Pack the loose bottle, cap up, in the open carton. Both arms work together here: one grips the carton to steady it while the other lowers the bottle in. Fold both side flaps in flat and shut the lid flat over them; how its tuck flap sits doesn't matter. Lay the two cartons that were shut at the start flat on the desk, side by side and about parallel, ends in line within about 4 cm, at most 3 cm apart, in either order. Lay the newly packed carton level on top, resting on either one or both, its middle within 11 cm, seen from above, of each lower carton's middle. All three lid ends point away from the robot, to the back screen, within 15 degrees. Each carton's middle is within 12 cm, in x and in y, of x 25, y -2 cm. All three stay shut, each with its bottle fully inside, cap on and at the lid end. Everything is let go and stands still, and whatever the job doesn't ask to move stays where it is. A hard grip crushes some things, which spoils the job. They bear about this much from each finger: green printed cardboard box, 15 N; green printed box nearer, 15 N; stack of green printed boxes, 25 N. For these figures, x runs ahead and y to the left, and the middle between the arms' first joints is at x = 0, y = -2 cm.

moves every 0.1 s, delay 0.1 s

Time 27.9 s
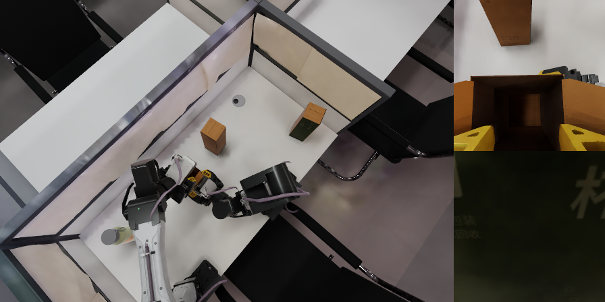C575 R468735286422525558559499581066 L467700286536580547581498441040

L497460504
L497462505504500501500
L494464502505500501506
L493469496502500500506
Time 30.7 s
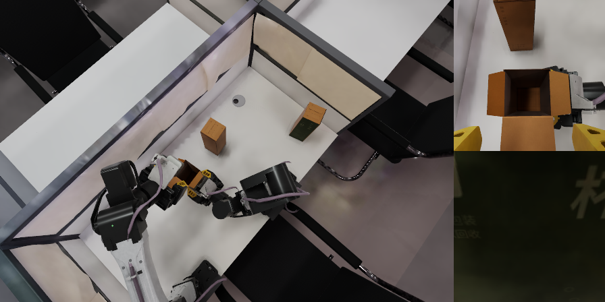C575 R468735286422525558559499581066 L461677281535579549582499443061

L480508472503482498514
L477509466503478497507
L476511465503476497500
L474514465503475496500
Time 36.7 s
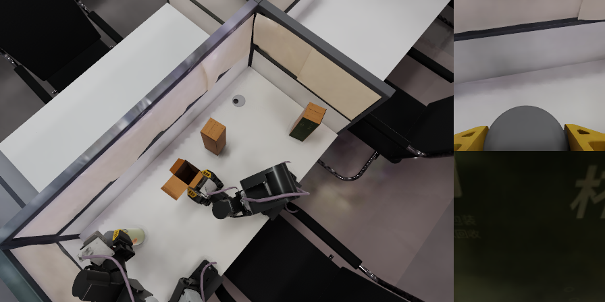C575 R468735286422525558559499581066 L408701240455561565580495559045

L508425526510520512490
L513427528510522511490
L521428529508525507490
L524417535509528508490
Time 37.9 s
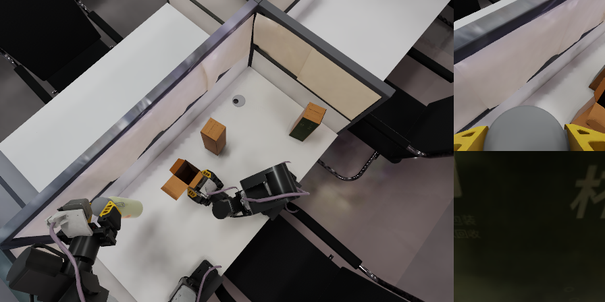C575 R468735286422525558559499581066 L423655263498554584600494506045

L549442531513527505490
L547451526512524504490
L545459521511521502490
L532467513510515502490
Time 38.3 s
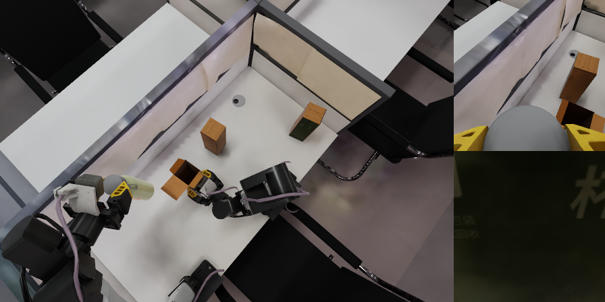C575 R468735286422525558559499581066 L435643274518550584598495482045

L534473512510515501490
L539476513509516501490
L546476518510519500490
L535476512510515500490
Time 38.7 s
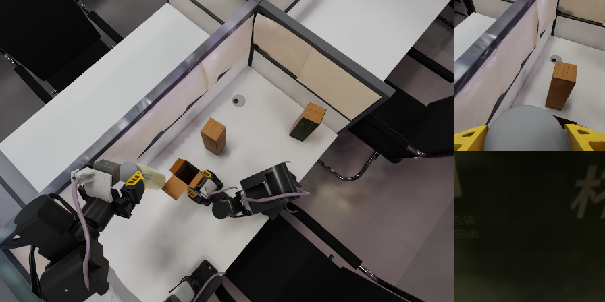C575 R468735286422525558559499581066 L445641281530549582595496468045

L534480510510514499490
L537484511511514499490
L543489513510516498490
L536493505506513496490
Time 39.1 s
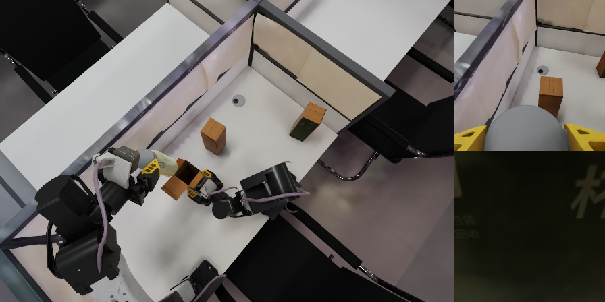C575 R468735286422525558559499581066 L454641288540544580590499455045

L530493498506511496490
L525492495507510497490
L525494493507510497490
L524489491508509497490
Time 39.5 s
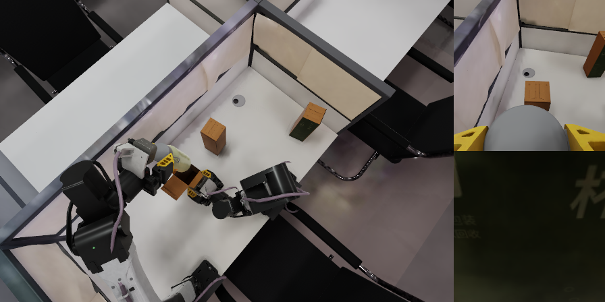C575 R468735286422525558559499581066 L461647293548544576586496448045

L521484488508508498490
L516482485508507498490
L512482484508506499490
L510483483508505499490
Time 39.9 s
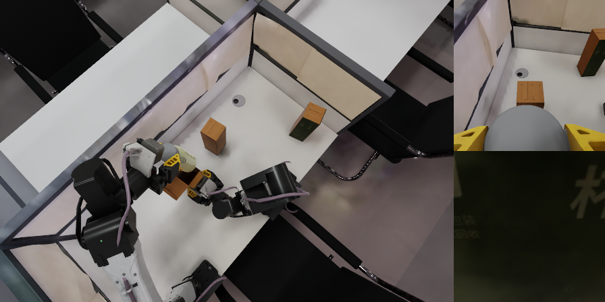C575 R468735286422525558559499581066 L464650293551543574584495445045

L508483484509505499490
L508483484509505500490
L507481485509505500490
L506479486509505500490
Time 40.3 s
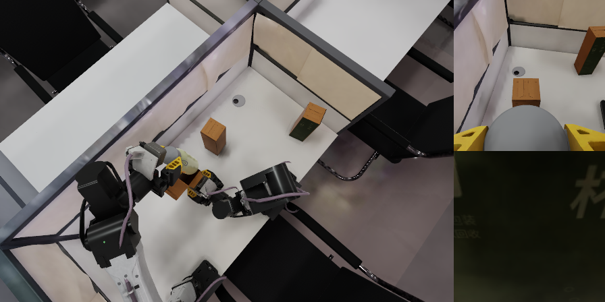C575 R468735286422525558559499581066 L464652292552543574583494445045

L506477487509504500490
L507477488509504500490
L507477488509504500490
L507477488509504500490
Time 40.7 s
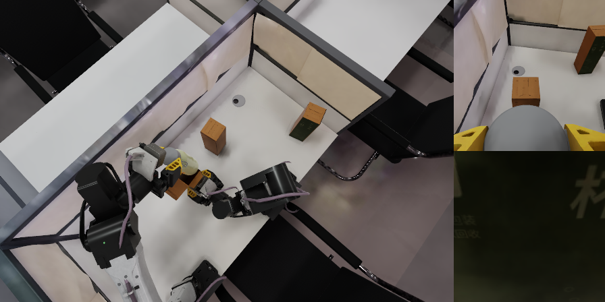C575 R468735286422525558559499581066 L464652291552543574583495444045

L507480489507504500490
L505487493505503500490
L502494498502502500490
L500498501
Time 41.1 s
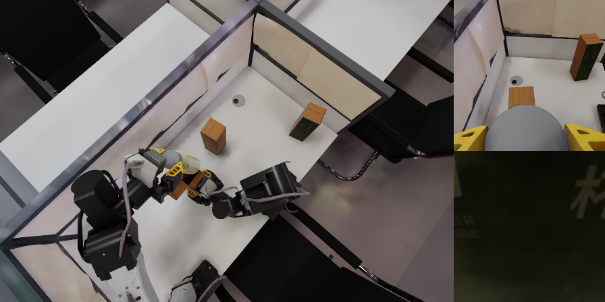C575 R468735286422525558559499581066 L466647288555538575581498441045

L499498501
L499499502
L499499502
L499499502
L499499501
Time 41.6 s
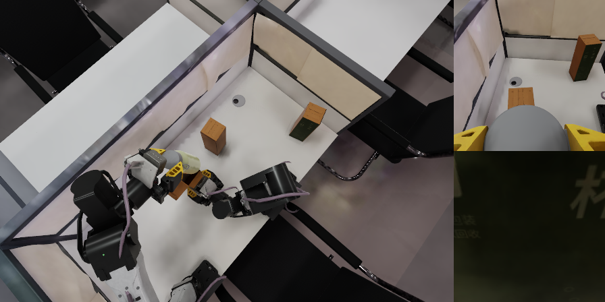C575 R468735286422525558559499581066 L466647288555537575581499441045

L499500502
L499502502
L498502502
L498503502
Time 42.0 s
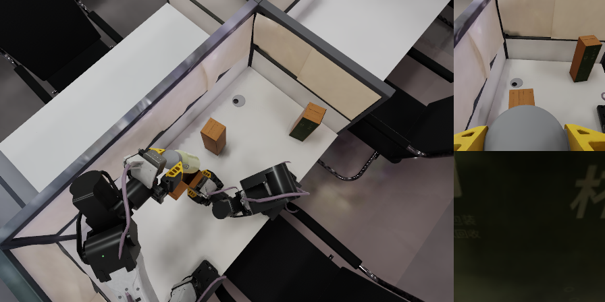C575 R468735286422525558559499581066 L466646288555537575581499441045

L499502501
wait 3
L498502498
L497504497
L497506496
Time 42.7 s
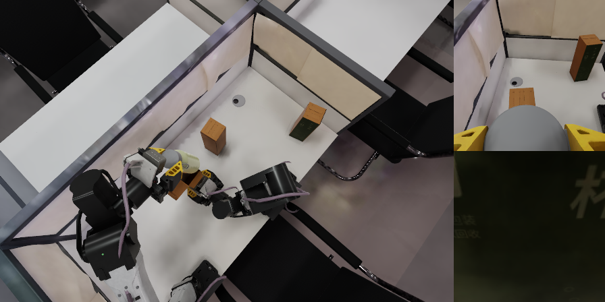C575 R468735286422525558559499581066 L466647288555537575581499441045

L498508494
L499510493
L500510492
L501507490
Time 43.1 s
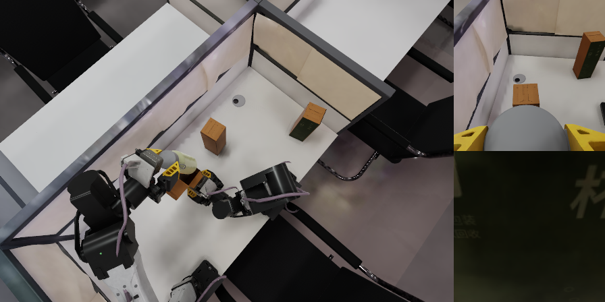C575 R468735286422525558559499581066 L464649288554539575582498442045

L502505488
L502504489502502499490
L503505489502502499490
L503506489501503499490
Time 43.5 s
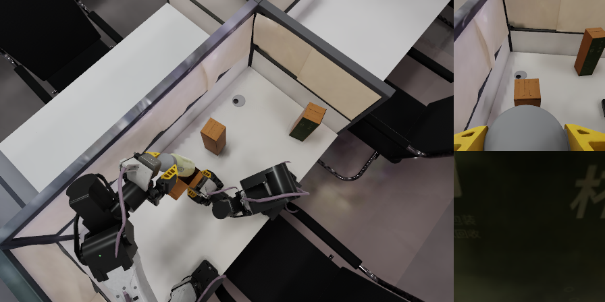C575 R468735286422525558559499581066 L462650287553539576582499443045

L503507489501503498490
L503507489501503498490
L503508488500502498490
L503506490
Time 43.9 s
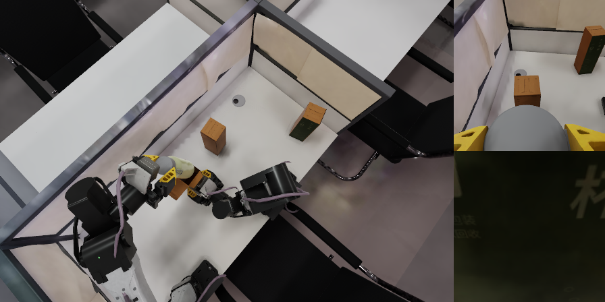C575 R468735286422525558559499581066 L461652285553538575582499443045

L502507490
L502509490
L502509490
L503510494499502500490
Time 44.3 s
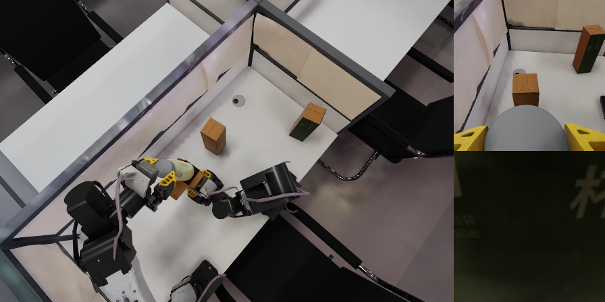C575 R468735286422525558559499581066 L461653284554538575582499442045

L505511498498502501490
L504511498
L505511501497501501490
L506512503496500502490
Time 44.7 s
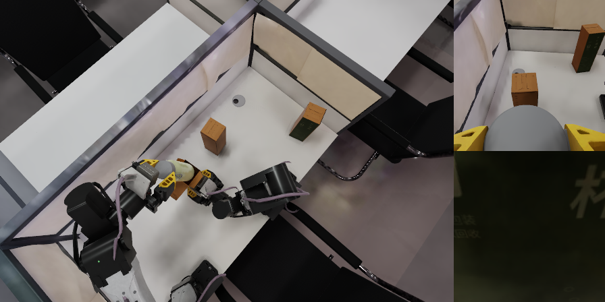C575 R468735286422525558559499581066 L461653283554537575581499442045

L506513504495500502490
L505513506495500502490
L505512508495499502490
L505510507495500502490
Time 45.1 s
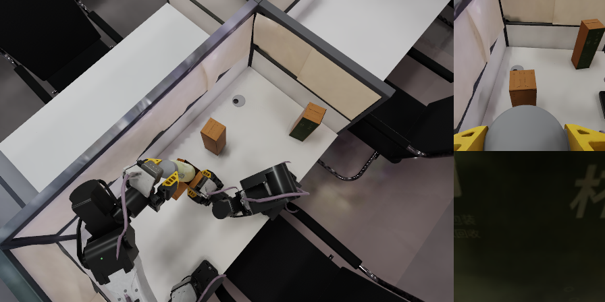C575 R468735286422525558559499581066 L462655284554540574581499441045

L505507507496499503490
L505505507496500503490
L505504506496500502490
L504503505
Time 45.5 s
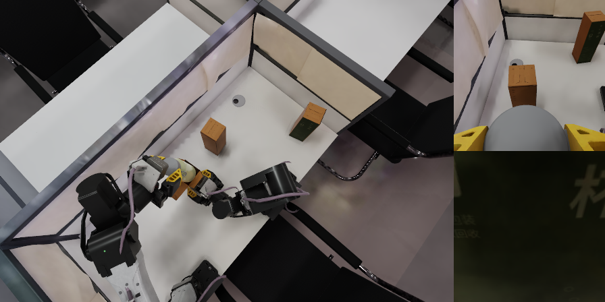C575 R468735286422525558559499581066 L464657286553545572581499441045

L503503503
L503502501
L503501501
L503501501
L503501501
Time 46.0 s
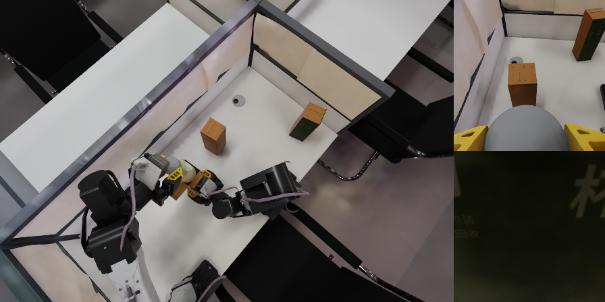C575 R468735286422525558559499581066 L464658287553546571581498441045

L502501501
hold
L503511504498500501490
L506522507496500502490
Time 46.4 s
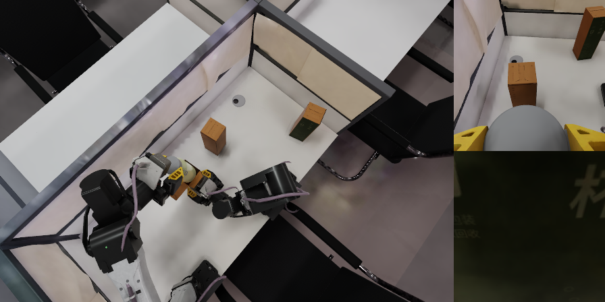C575 R468735286422525558559499581066 L465658287552547571581499441045

L507536509495500503490
L505550509493499503490
L503540504494499502490
L502538500497499501490
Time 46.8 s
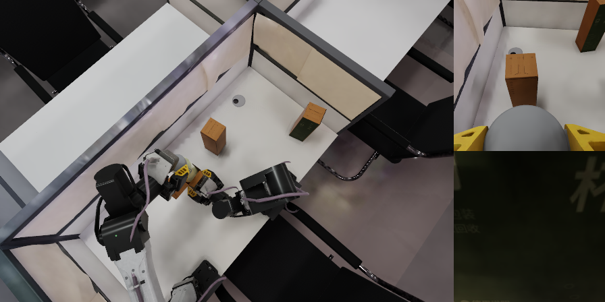C575 R468735287423525558560500580066 L467667290551552569581499441045

L501539498499500501490
L501537496
L502539496
L502541496499500502490
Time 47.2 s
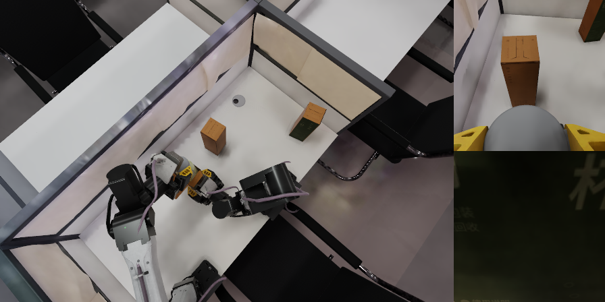C575 R468735287423525559560499580066 L467678291551553568581498442045

L501535495
L501532494
L500529495
L500529494
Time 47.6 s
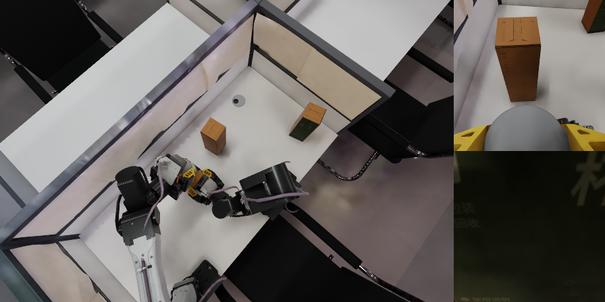C575 R468735287423525559561499580066 L467688292550553568581498441045

R499499498 L500527494
R499499498 L500518494
R499499499 L500512494
R499498499 L500508494500500501514
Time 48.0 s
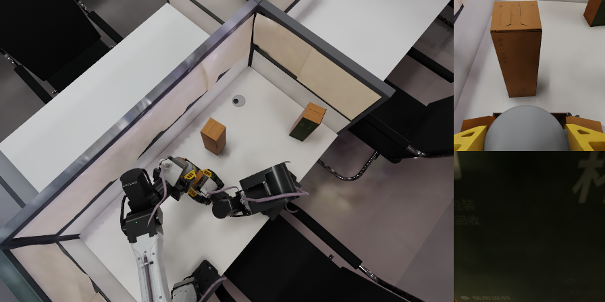C575 R468735287423525559560498580066 L467694291550554568581498442045

R499499499 L500508494500500501509
R499498499 L500508494500500501505
L501510492
L500509494
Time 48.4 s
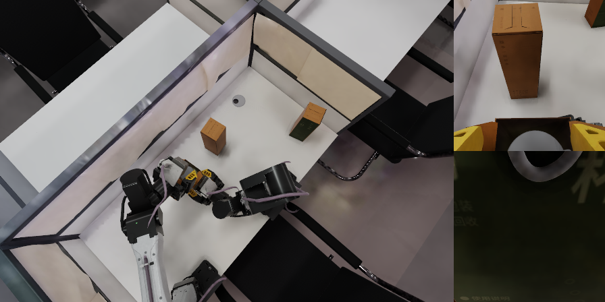C575 R468735287423525558560497580066 L467694291550553568581499441054

L500507496
L499505498
L499491498
L499477499499500501500
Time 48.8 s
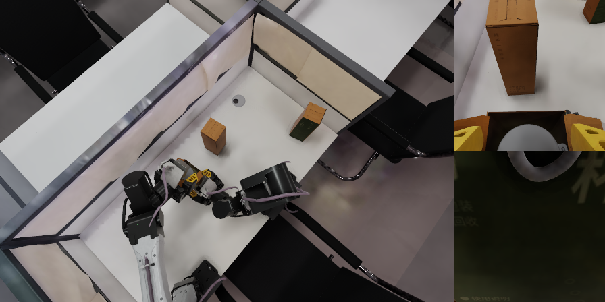C575 R468735287423525558559497580066 L468696290550554567581498441054

L496471497494500505516
L492468498492500511516
L487476499491500514522
L485487501489500516515
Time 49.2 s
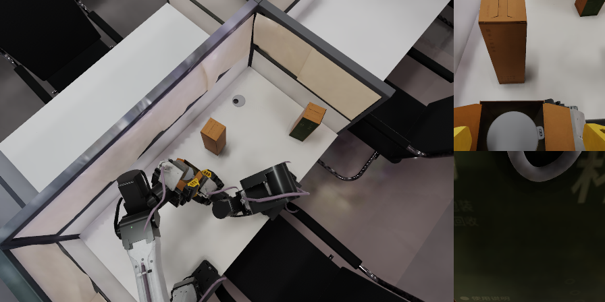C575 R468735287423526558559497580066 L468688285549563561581494441073

L487494503490500514513
L489495505493500512506
L491496506497500508500
L494498507499500505500
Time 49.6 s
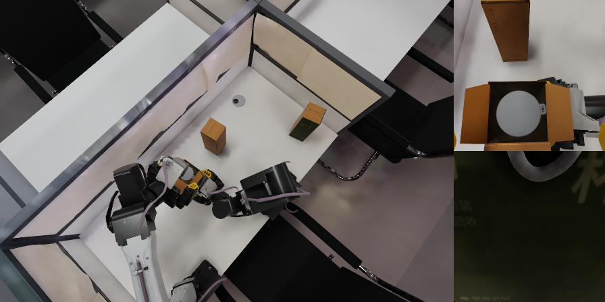C575 R468735287423526558559497581066 L465686284541575552581496442089

L496498506500500503500
L497498506
L498498506
L498498506
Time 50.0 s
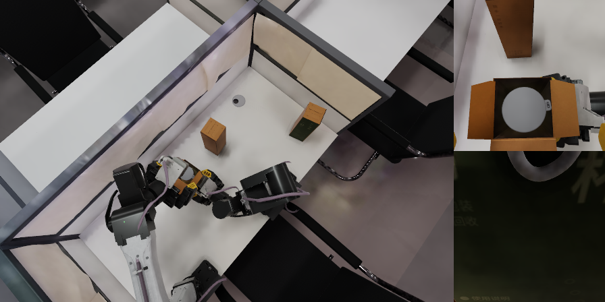C575 R468735287422526558559498581066 L464686284539576552581498442089

L499499505
L500499503
hold
hold
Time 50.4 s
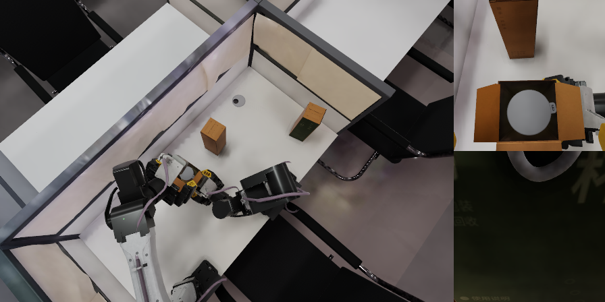C575 R468735287422526557559498581066 L464686285539576552581499442089

hold
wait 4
L508503501501500507500
L517507502503499513500
L523510502505498518500
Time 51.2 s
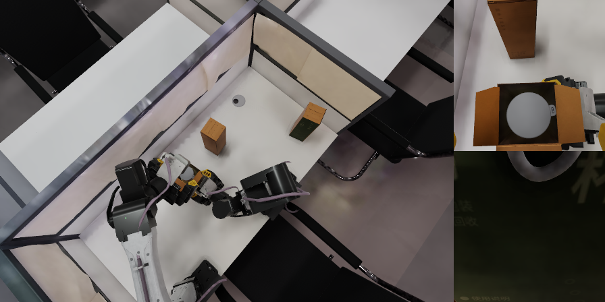C575 R468735287422526557559498581066 L466686287537577553580503440089

L521514495503495520500
L508519493501494515500
L496524494499493509500
L489529494498493504500
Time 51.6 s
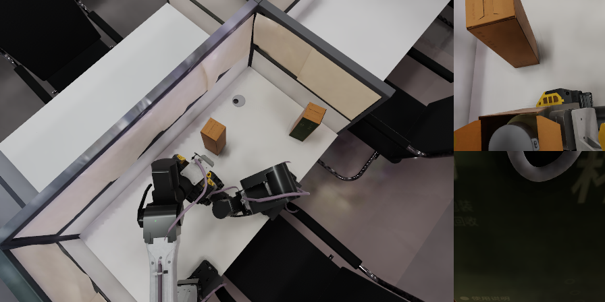C575 R468735287422526557559498581066 L475689288525579557576520438089

L491529493498495502500
L494519492499496501500
L496509492500497501500
L496502494
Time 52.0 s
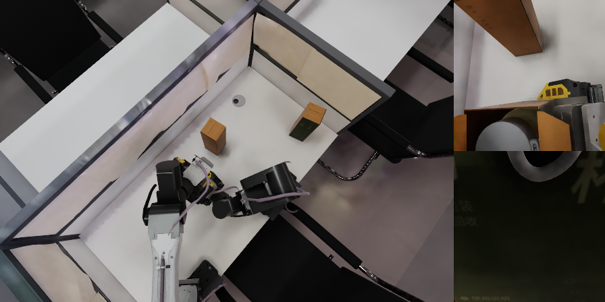C575 R468735287422526557559498581066 L474696288521581555578521440089

L496502494
L487504501503498498500
L478505507505499496500
L477499507507501494500
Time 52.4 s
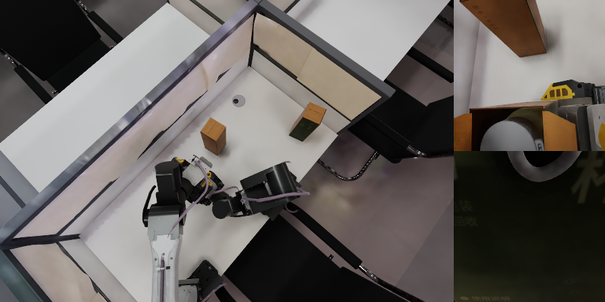C575 R468735287422526557559498581066 L472696289520579558579523442089

L484495505507504492500
L488499505506505489500
L490503506505506485500
L490507507504506483500
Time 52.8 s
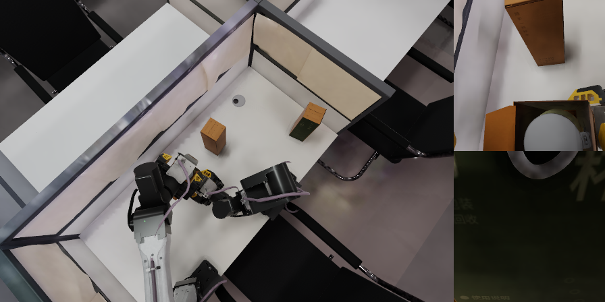C575 R468735287422526557559498581066 L464692292525571566581522445089

L491511506503507481500
L498514502498506479500
L504514499494505477500
L507514497492504476495
